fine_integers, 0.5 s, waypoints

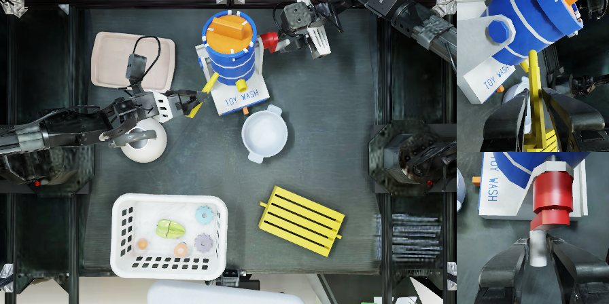R 277 -118 109, -23 61 -76, 93 36 0, 17. L 141 69 178, 38 -83 -40, -16 -48 86, 13. Camera 8 16 870, 1 -1 -100, 0 -100 1
27698,-11835,10853,-14203,-20736,-5270,1694,14075,6883,17794,20139,736,5042,1342

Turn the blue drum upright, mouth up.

32821,-10826,13983,-14375,-20704,-5185,0,18798,19663,11780,25511,-4332,5740,0
